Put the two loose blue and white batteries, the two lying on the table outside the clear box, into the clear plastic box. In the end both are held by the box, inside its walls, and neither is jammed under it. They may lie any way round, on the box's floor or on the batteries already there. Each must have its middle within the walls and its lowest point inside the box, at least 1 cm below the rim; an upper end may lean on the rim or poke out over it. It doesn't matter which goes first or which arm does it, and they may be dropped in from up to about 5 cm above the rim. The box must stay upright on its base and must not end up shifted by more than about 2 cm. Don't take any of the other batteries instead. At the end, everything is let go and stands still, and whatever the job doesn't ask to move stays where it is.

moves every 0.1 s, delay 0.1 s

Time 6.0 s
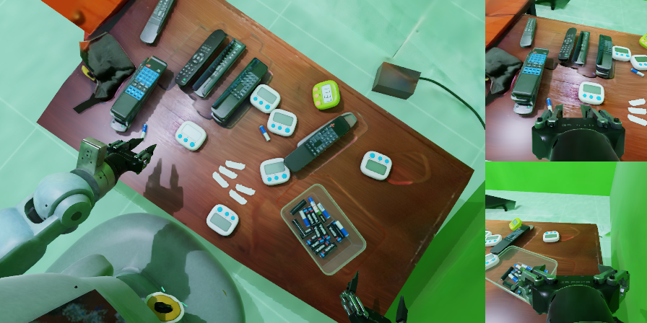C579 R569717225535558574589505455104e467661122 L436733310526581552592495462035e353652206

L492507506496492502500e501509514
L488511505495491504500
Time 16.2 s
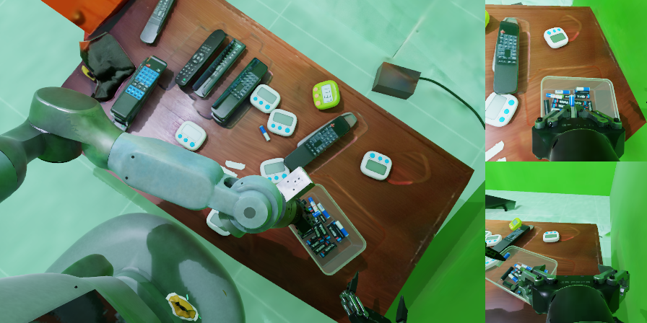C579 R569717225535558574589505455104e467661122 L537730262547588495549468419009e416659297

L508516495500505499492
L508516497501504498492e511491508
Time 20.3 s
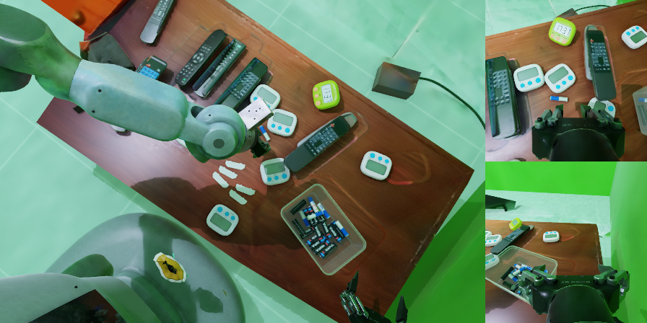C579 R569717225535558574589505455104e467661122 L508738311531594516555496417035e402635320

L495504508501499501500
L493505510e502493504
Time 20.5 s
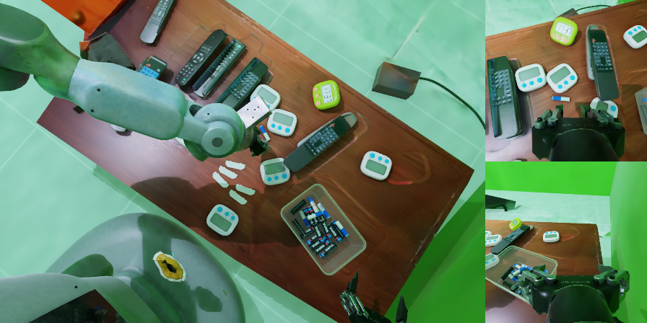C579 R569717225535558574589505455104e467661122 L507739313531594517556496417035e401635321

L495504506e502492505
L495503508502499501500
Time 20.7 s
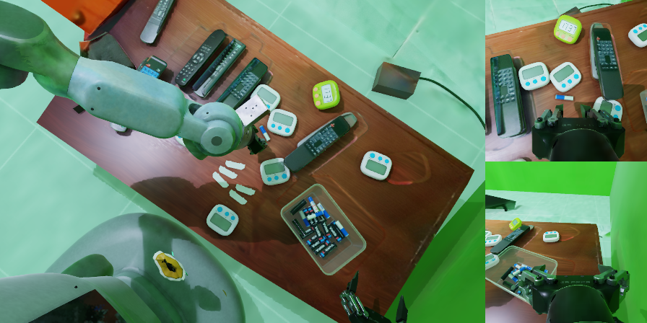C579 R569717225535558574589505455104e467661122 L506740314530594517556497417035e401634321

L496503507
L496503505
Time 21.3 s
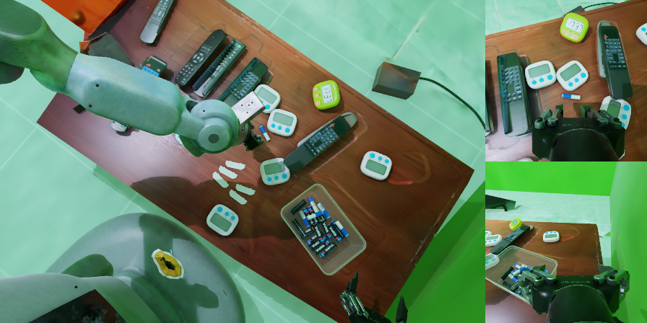C579 R569717225535558574589505455104e467661122 L504741317529594519557499418035e401632322

hold
hold
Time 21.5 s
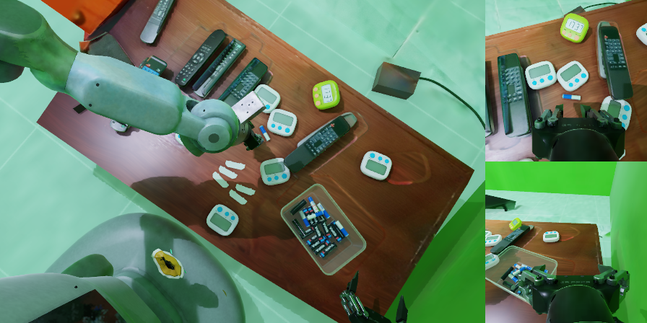C579 R569717225535558574589505455104e467661122 L504741317529594519557499418035e401632323

L506507503501501501525
L511515506501503501525
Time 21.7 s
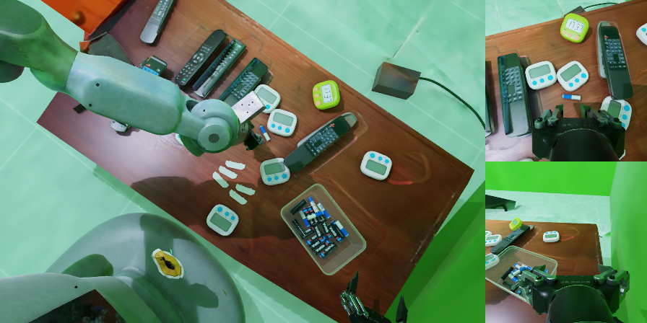C579 R569717225535558574589505455104e467661122 L504741317529594519557499418039e402632322

L511519506500504501517
L507519508500503502505
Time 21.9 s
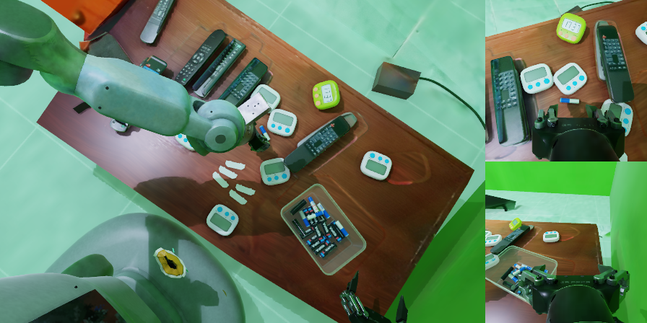C579 R569717225535558574589505455104e467661122 L507745318530594518555499416057e405633322

L505517506
L505514505
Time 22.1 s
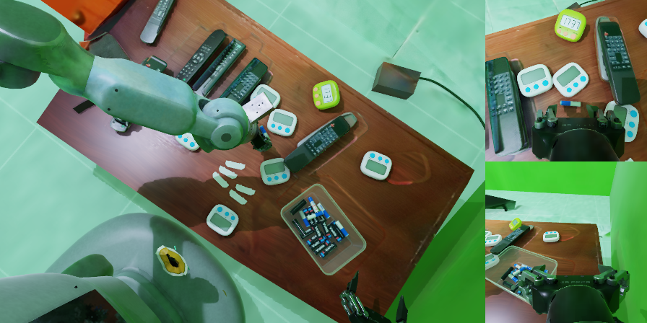C579 R569717225535558574589505455104e467661122 L509748319529594518553500415060e407634321

L502512503e510498500
L501509502e508496501
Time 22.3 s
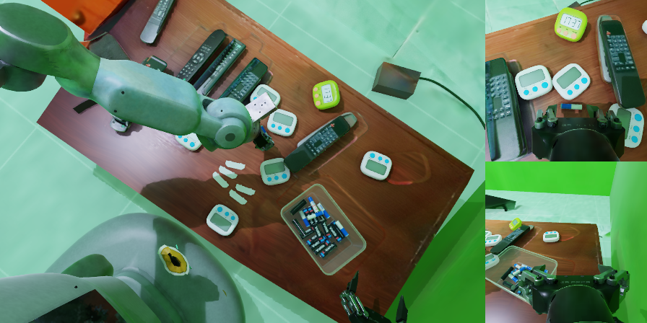C579 R569717225535558574589505455104e467661122 L510751320529594518553500415060e409635320

L501504503501501500460
L501501501500500500460
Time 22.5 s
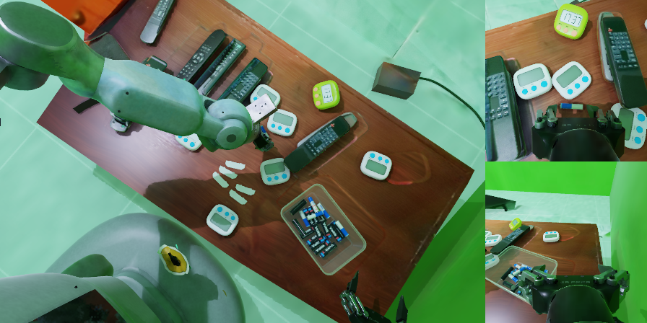C579 R569717225535558574589505455104e467661122 L510752320529594518553500415054e411634320

L500500500500500500460
L500500500500500500460
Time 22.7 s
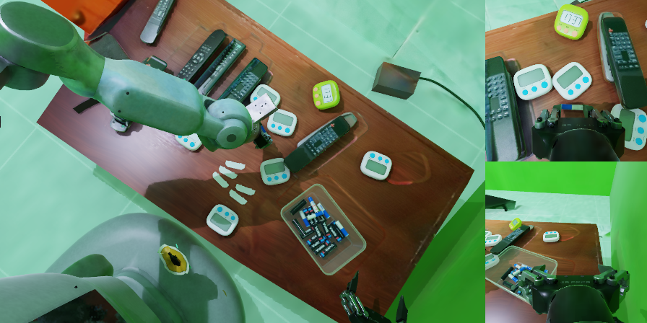C579 R569717225535558574589505455104e467661122 L510753320529594518553500415043e411634320

L500500500500500500460
L500500500500500500460
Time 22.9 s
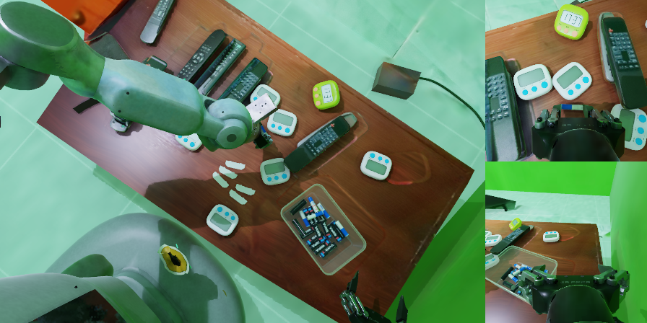C579 R569717225535558574589505455104e467661122 L510753320529594518553500415043e411634320

L500493499
L500486498
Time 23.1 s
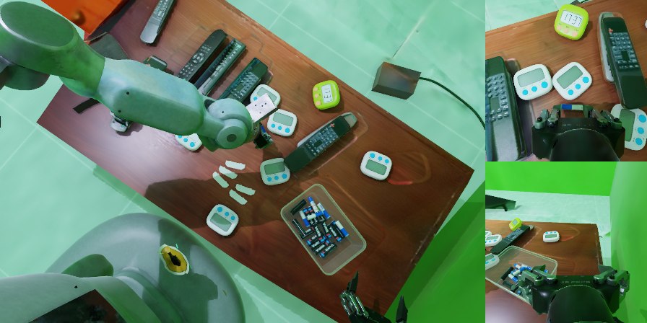C579 R569717225535558574589505455104e467661122 L510752320529594518553500415043e411634321

L502477497
L502471496
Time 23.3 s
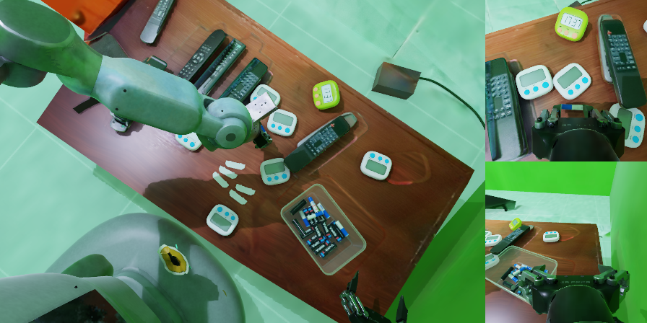C579 R569717225535558574589505455104e467661122 L509749320528594518553501415043e410633321

L503469496
L503471496
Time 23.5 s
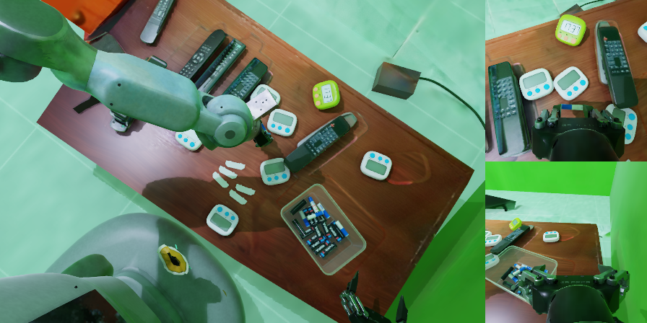C579 R569717225535558574589505455104e467661122 L509743319528594518553501415043e409631323

L502483497
L502493498e501493503
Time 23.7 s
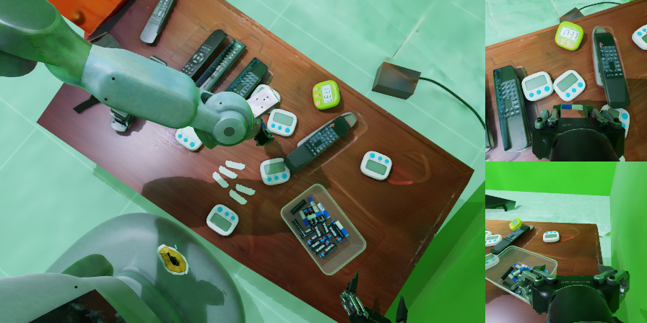C579 R569717225535558574589505455104e467661122 L510738319529594518553500415043e408629324

Le502495502
hold
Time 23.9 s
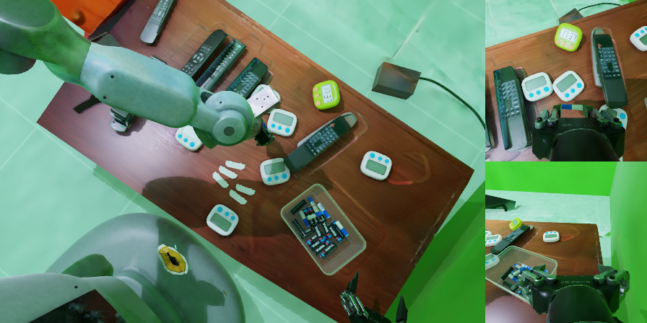C579 R569717225535558574589505455104e467661122 L510738319528594518553500415043e408628324

hold
hold
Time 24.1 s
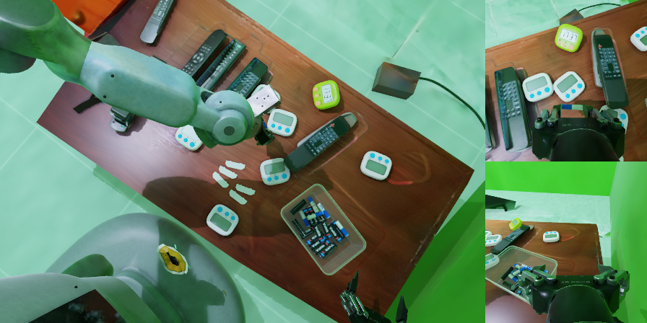C579 R569717225535558574589505455104e467661122 L510737319529594518553500415043e408627324

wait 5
L506494488
L513488476499501499490
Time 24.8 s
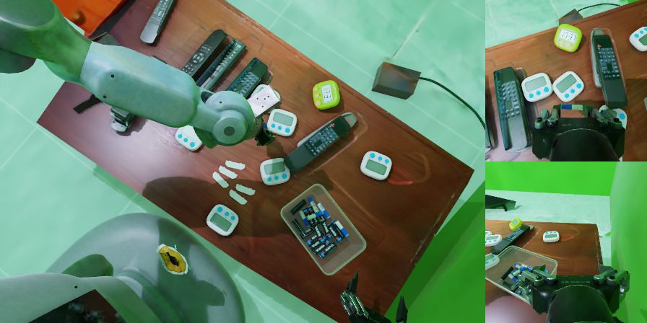C579 R569717225535558574589505455104e467661122 L510737318528594518553500415043e409627324

L519485469499502498490
L518486472
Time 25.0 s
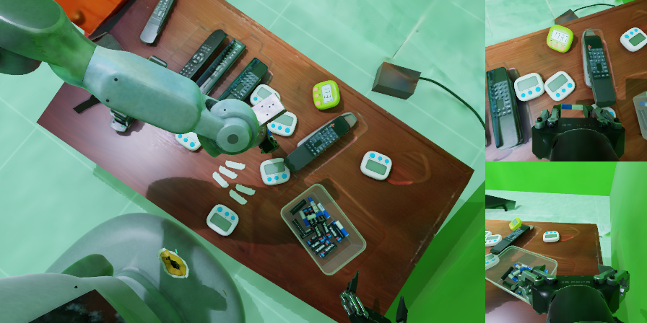C579 R569717225535558574589505455104e467661122 L513735312529594517552499415043e411628324

L517487472499501499490
L518488472499502498490
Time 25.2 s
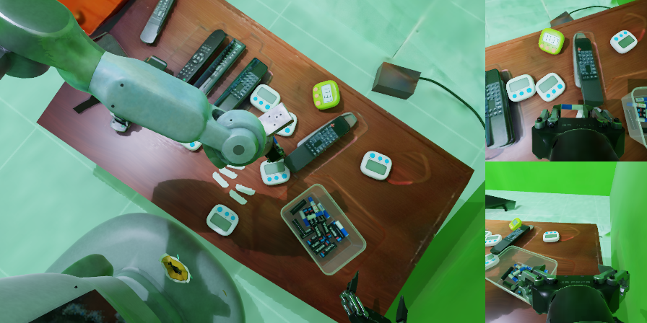C579 R569717225535558574589505455104e467661122 L517732306530594517552499414043e414629323

L518490473
L518491470499501499490
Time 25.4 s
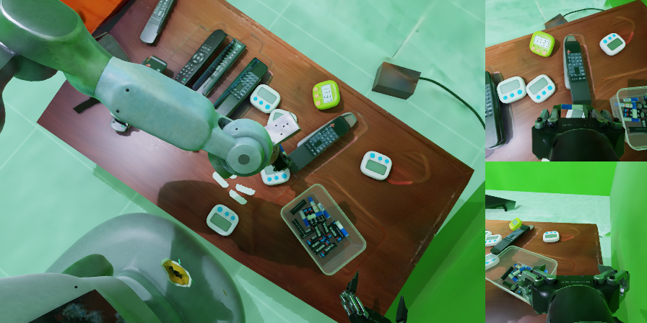C579 R569717225535558574589505455104e467661122 L520730301531594516551498414043e417630322

L518492469
L517494470499501499490
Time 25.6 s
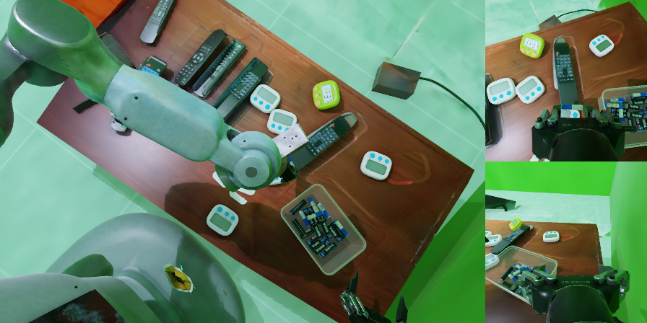C579 R569717225535558574589505455104e467661122 L524728294532594515550497414043e422631320

L518496469
L516499472499500499490
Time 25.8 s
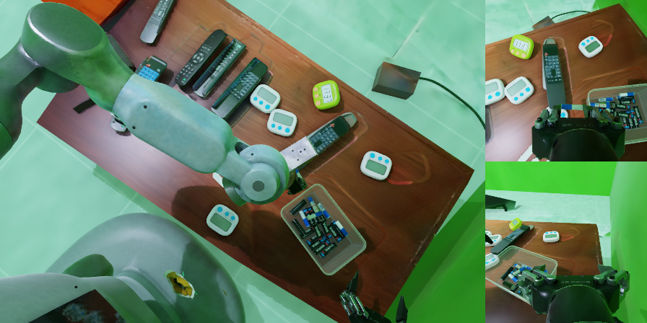C579 R569717225535558574589505455104e467661122 L528727287533593514549496413043e426632318

L517501470
L515502471499501499490
